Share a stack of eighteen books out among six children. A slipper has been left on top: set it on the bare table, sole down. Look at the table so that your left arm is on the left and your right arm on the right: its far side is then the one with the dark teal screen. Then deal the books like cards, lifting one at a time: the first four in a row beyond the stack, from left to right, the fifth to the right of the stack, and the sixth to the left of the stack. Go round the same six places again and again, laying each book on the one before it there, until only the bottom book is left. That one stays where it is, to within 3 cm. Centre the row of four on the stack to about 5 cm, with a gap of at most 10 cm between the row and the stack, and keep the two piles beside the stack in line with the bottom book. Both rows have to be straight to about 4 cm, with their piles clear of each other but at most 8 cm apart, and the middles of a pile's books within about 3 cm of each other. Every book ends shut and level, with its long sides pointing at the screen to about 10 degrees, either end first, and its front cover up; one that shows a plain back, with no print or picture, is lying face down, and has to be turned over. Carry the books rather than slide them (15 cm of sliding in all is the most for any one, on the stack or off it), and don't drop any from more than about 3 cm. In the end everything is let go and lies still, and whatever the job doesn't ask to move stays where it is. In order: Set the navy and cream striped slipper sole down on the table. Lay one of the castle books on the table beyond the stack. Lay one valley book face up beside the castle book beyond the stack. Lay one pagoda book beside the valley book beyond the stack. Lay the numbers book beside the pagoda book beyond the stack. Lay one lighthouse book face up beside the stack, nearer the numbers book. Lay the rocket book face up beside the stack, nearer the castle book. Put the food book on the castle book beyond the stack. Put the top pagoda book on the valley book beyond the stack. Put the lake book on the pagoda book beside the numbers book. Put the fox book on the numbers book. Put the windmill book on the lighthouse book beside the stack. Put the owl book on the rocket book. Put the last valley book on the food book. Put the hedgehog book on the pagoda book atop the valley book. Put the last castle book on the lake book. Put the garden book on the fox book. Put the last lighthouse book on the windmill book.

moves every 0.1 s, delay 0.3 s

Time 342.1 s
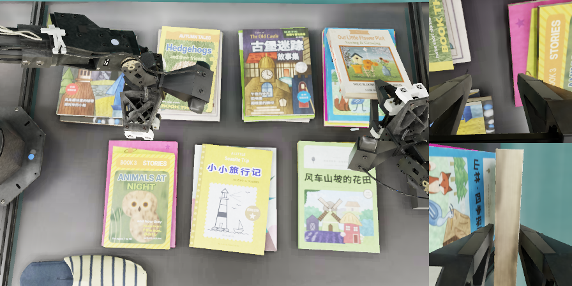C575 R578677325475538589502408540017 L470681311500599488491488401039

R505502502
R503501501
R502501501
R502500501
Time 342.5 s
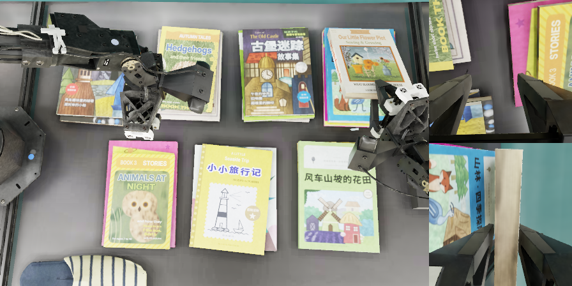C575 R578677325476538589501408540017 L470681311500599488491488401039

hold
hold
hold
R502504502 L504500499
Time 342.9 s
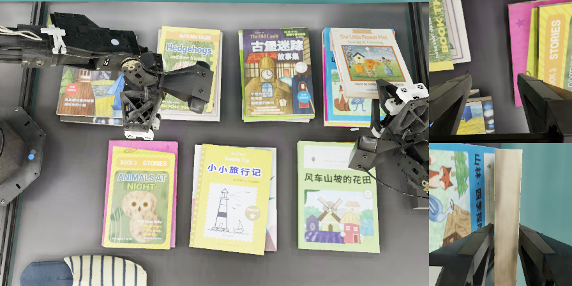C575 R579677325476538589501408539017 L470681311499599488491488401039

R504508504 L510499499
R503511503496499498508 L514499499
R501513502492499495500 L517498498
R500513501490499494514 L517498497
R499512500490498494512 L517499497
R497511499490498494522 L517498496
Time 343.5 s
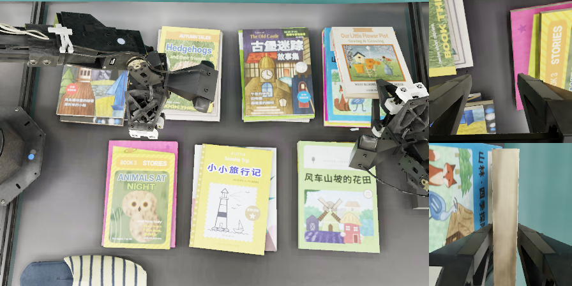C575 R580680326477540589499409541018 L472681311499599488492488401039

R497511498489498494515 L518498496
R496510498490498495523 L518498495
R496510497490498496516 L517498495
R494505490493498498509 L517498495
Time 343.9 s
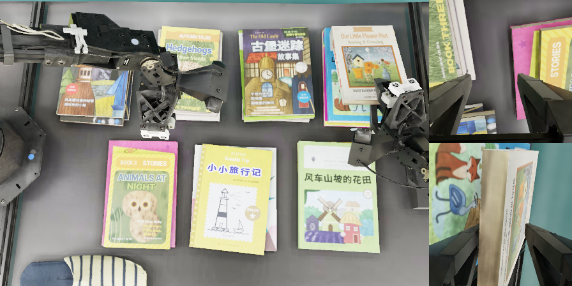C575 R580684326480553583491415552040 L477682311499599488492488401039

R493501483496499500500 L517498495
R492498476 L517497495
R492497473 L517498495
R493497471 L517498495
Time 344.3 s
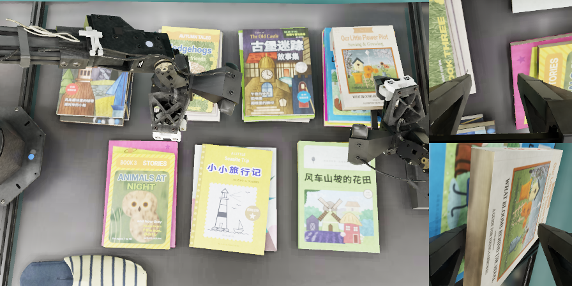C575 R581687325483561577486421560059 L482682310499599488492488401039

R493497469 L517499495
R493487474 L517498495
R493477479 L517498494
R485474478 L516498493500502499500
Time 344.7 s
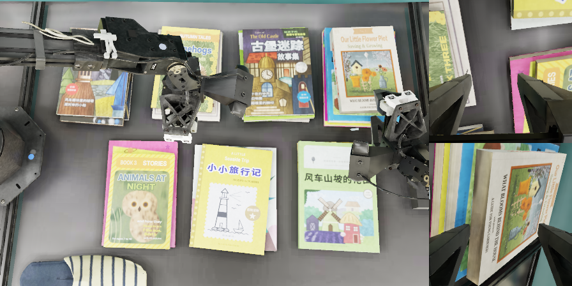C575 R580686317482561577486421560059 L487683309499599488492488401039

R477476475498499502500 L516498494
R469483471497498501500 L515498494
R465488469498498502500 L514498494
R466492471498498501500 L512498495
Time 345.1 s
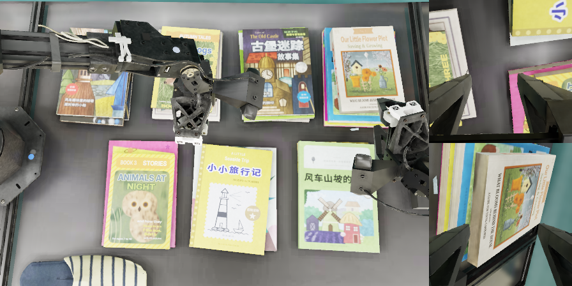C575 R578679311483561577485421559059 L491683309498599488491487401039

R465493470498497501500 L512497495
R463494469498497501500 L512497494
R465495470499497502500 L512497494
R465495469499497502500 L512497494
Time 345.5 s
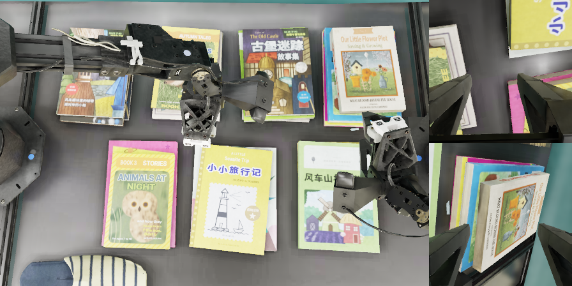C575 R568675302483562577485421560059 L495684308498599487491487401039

R464494468499497501500 L512498494
R466495469498497501500 L512497494
R467494469498497502500 L512497494
R466495467499497502500 L513497494
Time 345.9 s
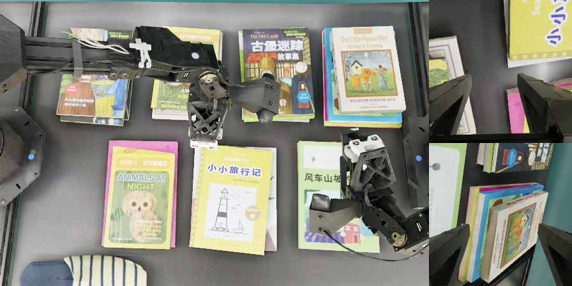C575 R558674294482562577485421560059 L497685307498599487491487401039

R469495469499497502500 L511497494
R469495468498498502500 L511497493
R467494466498498502500 L512497493
R471494469498497502500 L511497493501501499500
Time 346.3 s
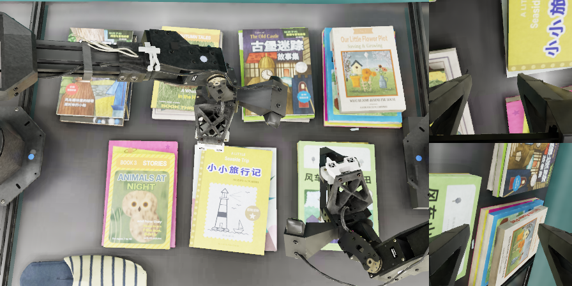C575 R548674285482562577484421560059 L500686306498599487491487401039

R471495469498497502500 L511498494
R469496466498497502500 L512498494
R474496470498497502500 L510496494
R473497469498497502500 L510496493
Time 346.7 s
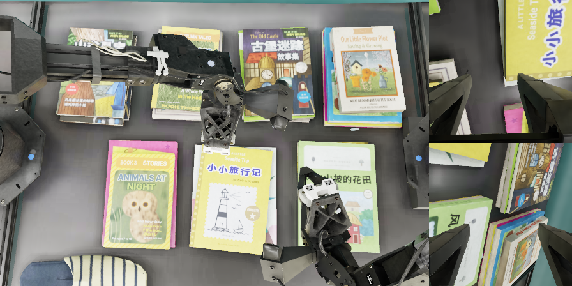C575 R539674277482562576483421559059 L503687305497599488491487401039

R470498466498497502500 L512497494
R474497471498497503500 L510497494
R474499469497497503500 L510497493
R471500467497497503500 L511498493
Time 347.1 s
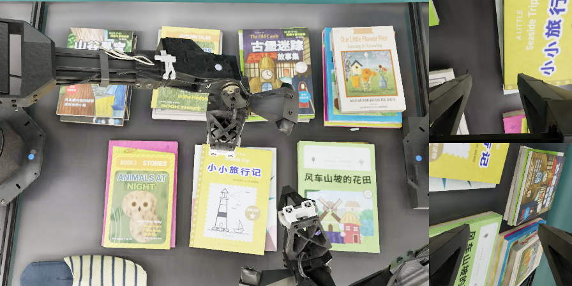C575 R531675268481562576482421559059 L505688304497599488491488401039

R476499472497497503500 L510497493
R476501471498497503500 L509498493
R473503468498497503500 L509498495
R478500474498498503500 L507497495
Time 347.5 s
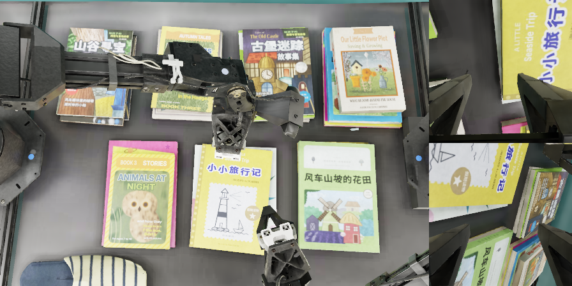C575 R523678260481562576481422559059 L507689303497599488491488401039

R478504475497498503500 L507498495
R476507474497497504500 L508500495
R480503479497497504500 L507499495
R484505483498498503500 L507498494
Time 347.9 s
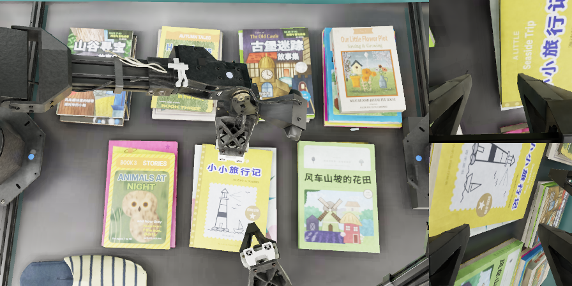C575 R517682254481562576481421559059 L509691303497599488491488401039

R485506485498498504500 L507498495
R485506486498497504500 L507498495
R487505489497497504500 L507498495
R489502491497497504500 L507497496
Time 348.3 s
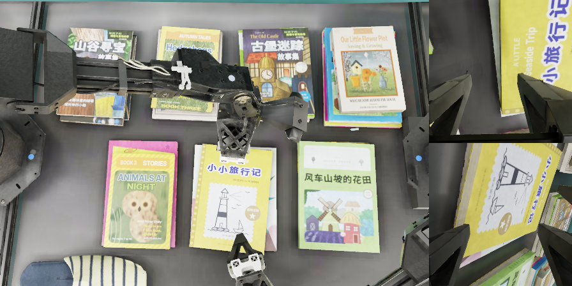C575 R512689250481562576481421559059 L509693302497599488490488401039

R490499493497498504500 L507496495
R490497494497498505500 L506495495
R490497494497499505500 L506495495
R491499494497499504500 L505495496
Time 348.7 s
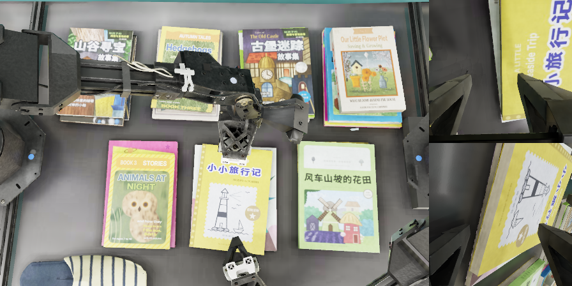C575 R511694249480562576479421558059 L510695302497599488490488401039

R492502495497499503500 L506494495
R493503495497499503500 L506495495
R493503496497499502500 L506494495
R494503496496499502500 L505494495
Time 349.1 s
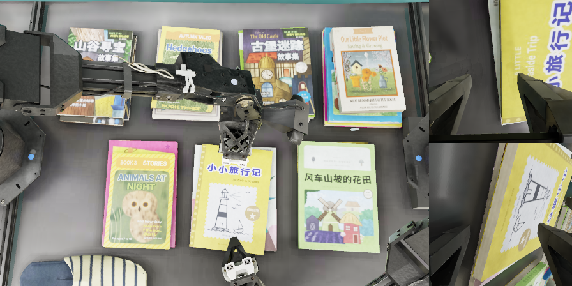C575 R510695248479561577481421558059 L510695302497599488490488401039

R494502496496499502500 L506493496
R494502496496499502500 L505493495
R494502496496499502500 L504494497
R494502496496499502500 L503495498
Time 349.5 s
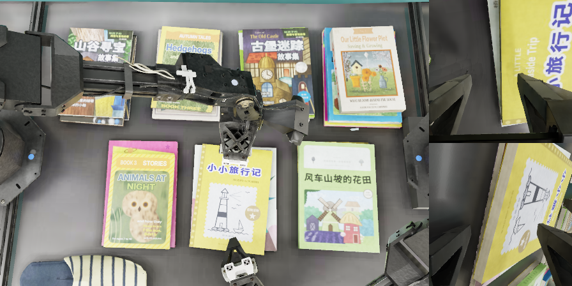C575 R509695248478560577481420557058 L511695302497599488490488401039

R494502496497499502500 L502496500
R494502496496499501500 L501496500
R494502496496499502500 L501497500
R495502496496499502500 L501497501
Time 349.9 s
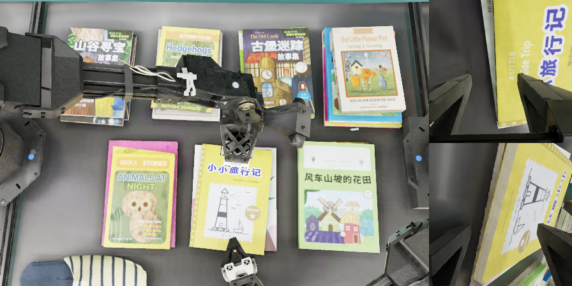C575 R509695248478560577481420557058 L511695301498599488490488401039

R495502496496499501500 L501497501
R494502496496499501500 L500497500
R494502496496499501500
R495502496497499501500 L500498501
R495503497497499501500
R495502496496499501500
R495502496496499501500
R495502496496499501500
R494502497496499501500
R495502496496499501500
R495502496496499501500 L500503500
R494502497496499501500 L500507500
R495502496496499501500 L500509499
R495502496496499501500 L499510499
R495502496496499501500 L497511499
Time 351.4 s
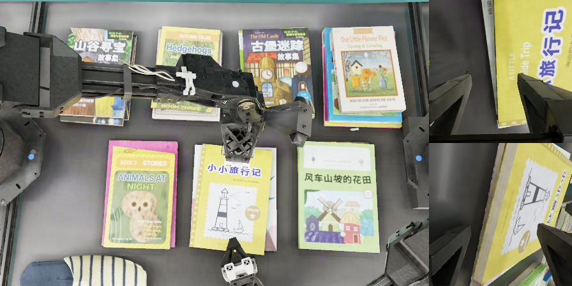C575 R509695248478560577482420557058 L512694301499599488490488401039

R495502495496499501500 L496513499
R495502496496499501500 L496514500499501503500
R495502496496499501500 L496515499499501503500
R494502496496499501500 L495517498499501504500
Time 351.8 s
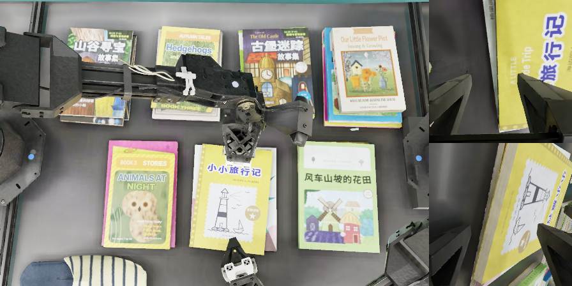C575 R509695248478560577482420557058 L513694301501599489490489401039

R495502496497499501500 L496516498500500503500
R494502496496499502500 L496517499
R494502496496499501500 L496517499
R495502496496499501500 L495518499499500504500
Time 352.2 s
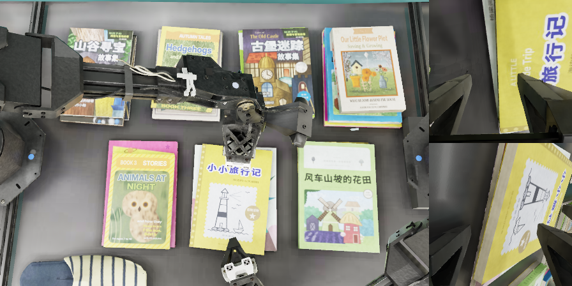C575 R509695248478560577482420557058 L513695301501599489490489401039

R495502496496499501500 L494518499499500504500
R495502496496499501500 L495517499499500503500
R495502496496499501500 L496516499
R495502496497499501500 L495518498500501503500
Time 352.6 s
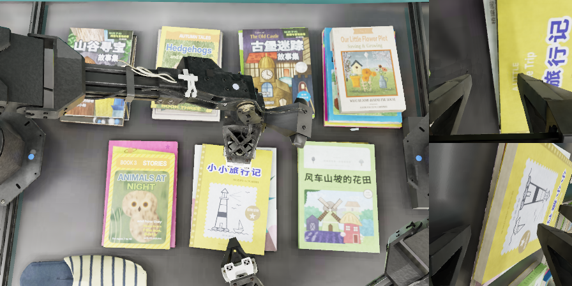C575 R509695248478560577482420557058 L513697301501599489490489401039

R495502496496499501500 L495518499500501503500
R495503496496499501500 L494519499499500504500
R495502496496499501500 L500500500500500500500
R495502496496499501500 L500500500
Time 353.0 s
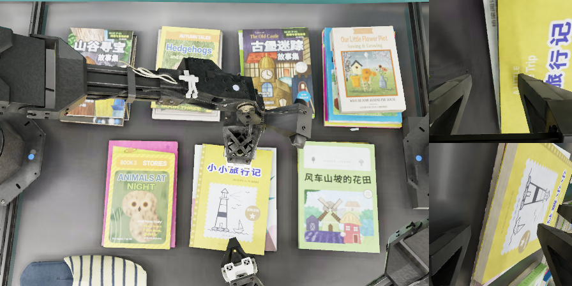C575 R509695248478560577482420557058 L513698301502599489490489401039

R495502496496499501500 L499502500
R495502496496499501500 L499502500
R495502495496499501500 L498502493
R495502496496499501500 L497502486
R495503496497499501500 L497501481
R495502496496499501500 L496501478
R494502496496499501500 L496502479
R494502496496499501500 L496503481
R494502496496499502500 L497502485
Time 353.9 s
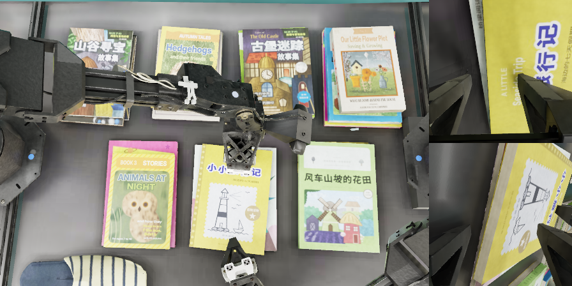C575 R509695248478560577482420557058 L513697297502599489490489401039

R495502496496499501500 L496502488
R495502496496499501500 L496503487
R495503496496499501500 L496503487
R495502496497499501500 L496503485
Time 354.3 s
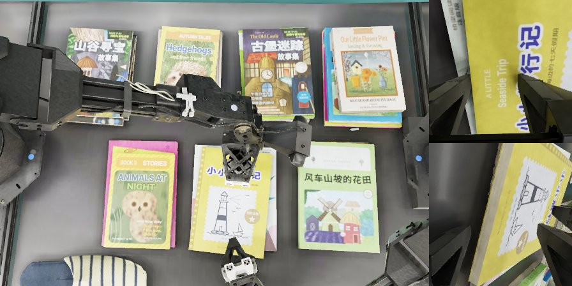C575 R509695248478560577482420557058 L513697293502599489490490401039

R495502496496499501500 L496503485
R495503496496499501500 L496503485
R495502495496499501500 L496503487
R495502496496499501500 L496503489
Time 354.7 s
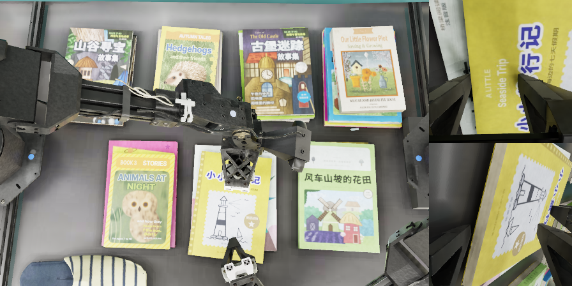C575 R509695248478560577482420557058 L513697290502599490490490401039

R495503496496499501500 L496503489
R495502496496499501500 L497502489
R495502496496499501500 L496503488
R495502496496499501500 L496503489
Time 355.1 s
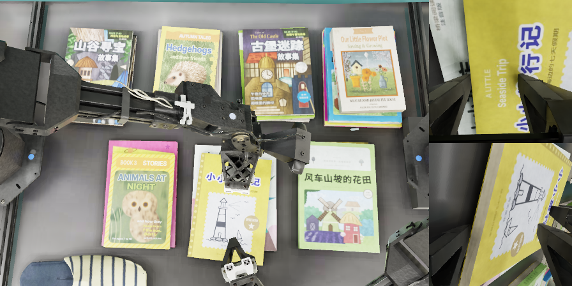C575 R509695248478560577482420557058 L512697290503599490491490401039

R495502496496499501500 L497503489
R495502496496499501500 L497502489
R494502496496499501500 L498502489
R495496499503499503500 L498502490
R496489501509499505500 L498502490
R496483504513500507500 L498502490
R496477506515500507500 L498502492
R495475509517500507500 L498503492
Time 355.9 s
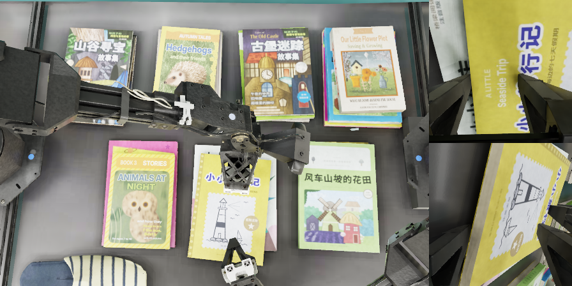C575 R509695248477558578482418555058 L512697290502599490491490401039

R494472512518501508500 L498504493
R494475511513502508492 L498505494
R493476512509503509492 L498505494
R493480509502502509480 L496492501
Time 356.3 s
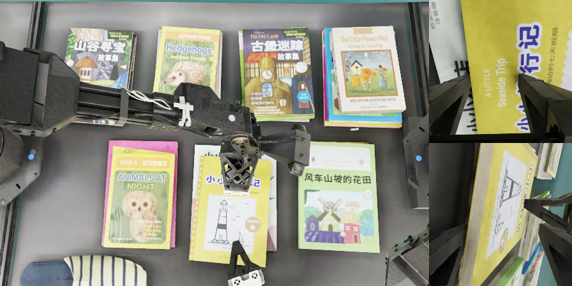C575 R511690248472540587487409538061 L512697289503599489491490401040

R493482506498501509483 L492481511
R493483505496501508490 L493475519
R493482503493501509483 L488474531
R494481501492501511484 L481478541500497499500
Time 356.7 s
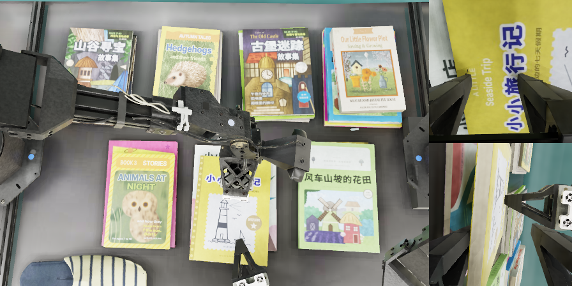C575 R511688250472529591493404528043 L511695286502599489489489401039

R494481500493501509491 L484486538501496500500
R493480499494500507476 L487493534501496500500
R493479498495500506477 L487497528
R493478498496499505489 L485499526
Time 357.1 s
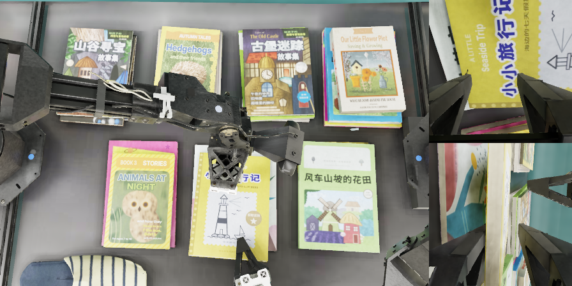C575 R511688252472530591499405531024 L506687290501599488487488402039

R493477498496499505489 L485499528
R493476498496499505489 L484500528501497500500
R493476497496499505490 L485500527501497499500
R494469497497499505490 L484500527501497500500
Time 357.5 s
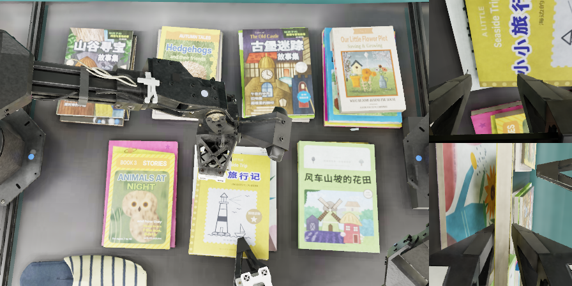C575 R512688252472531591500405532012 L501685294500599488487488402039

R495462496497499505490 L484500526
R501458496497498505490 L483502526
R509458495498498506490 L483502525
R521462495499497505490 L482502524
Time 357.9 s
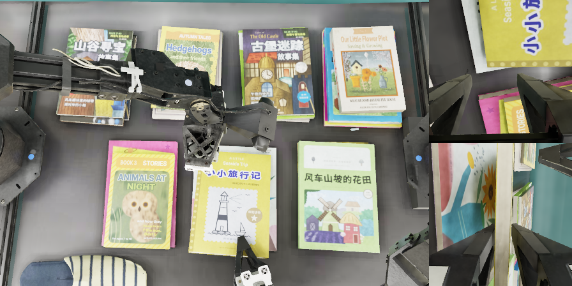C575 R512686252472531591499405533012 L496685297501599488487488401039

R531465492499495505490 L482502524
R522471491498495505490 L488502520
R523475492498496505490 L489503519
R529478496498497504490 L487504519
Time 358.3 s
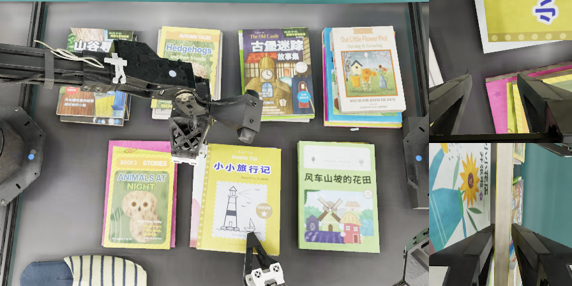C575 R517680254472530591500405531012 L490685301501599488487489401039

R529479496498497504490 L488503520
R532481494498496504490 L488504520500497500500
R534483495498497504490 L487504520500497500500
R536485496498497503490 L486504519
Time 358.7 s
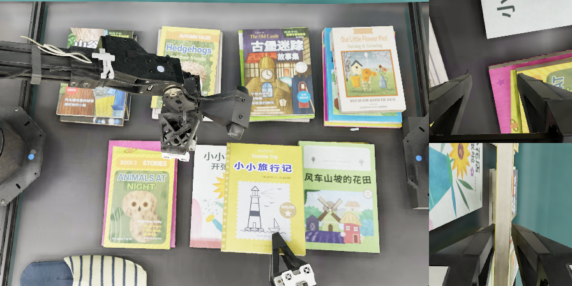C575 R528677254470529591499405530012 L486685302501599488487489401039

R537487497498497503490 L486504519501497501500
R538489499499497503490 L486504518501497501500
R539490500499496503490 L486504518
R526491499498497503490 L490505517
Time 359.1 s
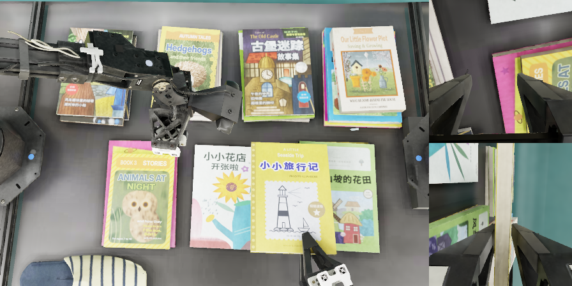C575 R541676254468527591498404528012 L482685304501599488487488402039

R524494499498497503490 L489505517
R523496501498497503490 L488505517
R523497500498496503490 L488505517
R519498499498496503490 L490504517501497501500
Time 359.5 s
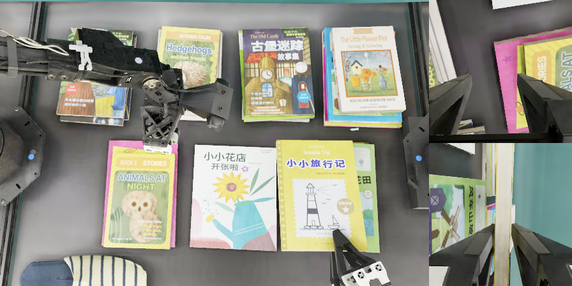C575 R553676255466526590499404527012 L478685305502599488487488401039

R511496497498497502490 L492505515501497501500
R507499497497498502490 L492505515
R505500497497498502490 L491506515
R504501497497498502490 L491505515
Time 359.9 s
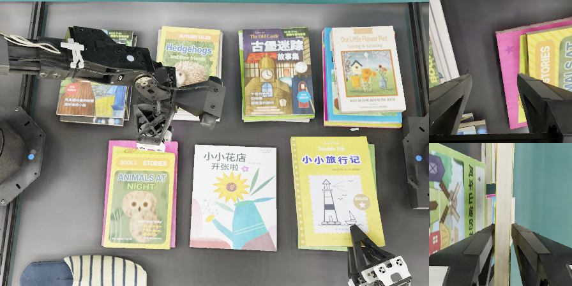C575 R561678257464524590499403525012 L476685306502599488488488401039

R503502496498497502490 L491506515
R503503497499498502490 L492505515
R503504497 L493505515
R503505497 L492505515
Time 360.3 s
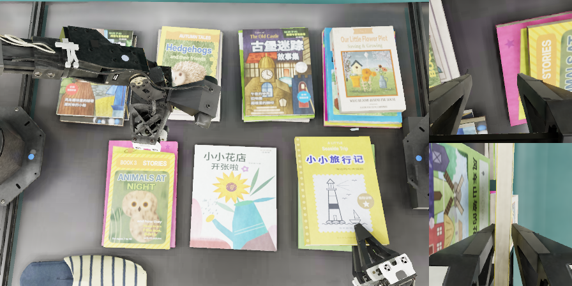C575 R563679257463525590500404527012 L474685307502599488488489401039

R502503497 L493506515
R501500496 L495505514
R500498497 L496505513
R500497497 L496505513
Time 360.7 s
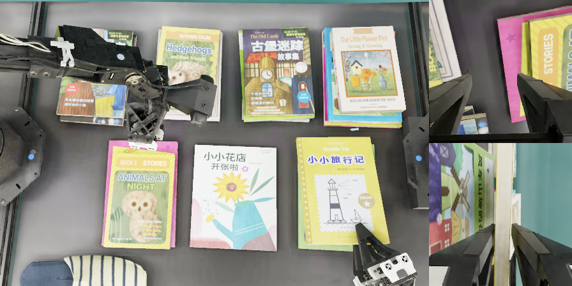C575 R564681258463524590500404526012 L472685307502599488488489401039

R499497497 L496505513
R499497497 L496505513
R499498498 L497504510
R499498499 L499504506
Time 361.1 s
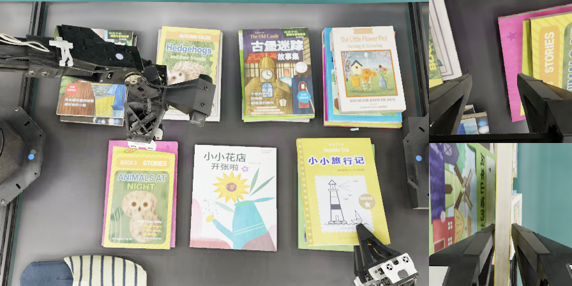C575 R565682257463524589500404526012 L472685308502599488488489401039

R499498499 L499504502
L499503500
L499502500
hold
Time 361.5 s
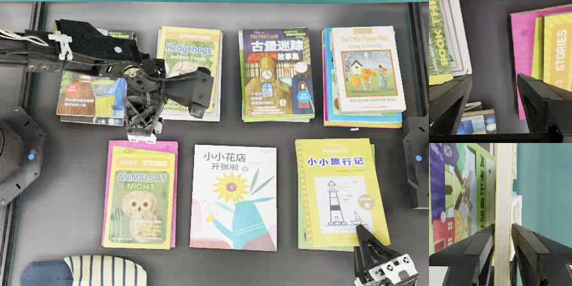C575 R564682257462524589500404527012 L471685310502599489490489401039

hold
hold
hold
hold
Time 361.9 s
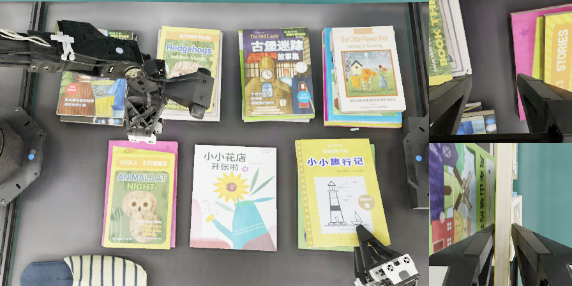C575 R564681257462525589501404527012 L471686310501599489490489401039

R503504502
R507508504500502500490
R506509503498501496514
R503509503496500494500
R500508503494500492516
R500507503493500492506
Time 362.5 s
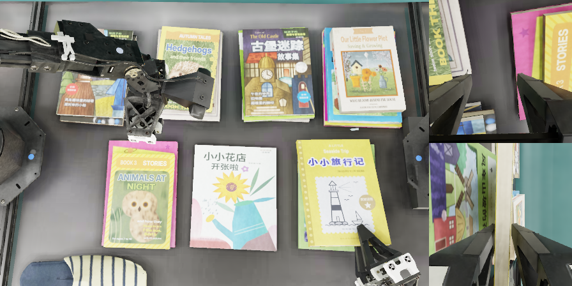C575 R565682257462526589501404528013 L471686310501599489490489401039

R499507503493500492518
R499508504493500492515
R499507502493500492523
R499506500493500492516
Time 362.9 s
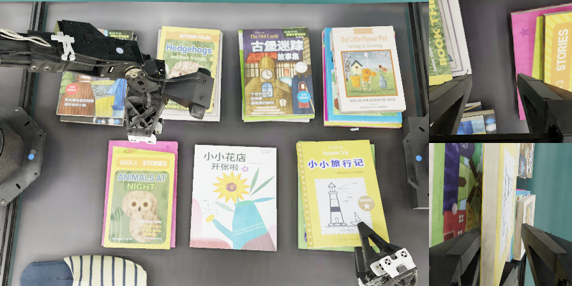C575 R566684258463534586493406534033 L471686310501599489490489401039

R499504488495501494509
R499501476497501497500
R500499465
R501499460
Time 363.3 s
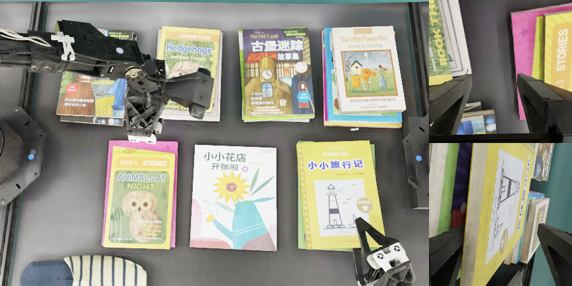C575 R565686257465544583485410541059 L471686310501599489490489401039

R503487465
R505473471
R508467469
R511464464
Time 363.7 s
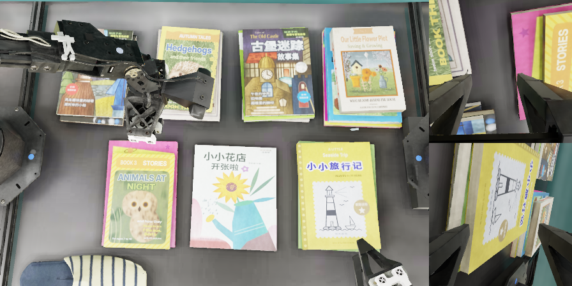C575 R565683247466546582485411543060 L471686310501599489490489401039

R516465458
R518466456
R522468456
R525470458499500498500
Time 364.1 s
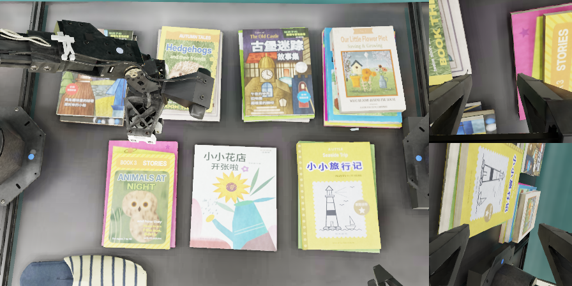C575 R568672236467545583485410542060 L471686310501599489490489401039

R516483473
R508494486
R500502494
R498504496
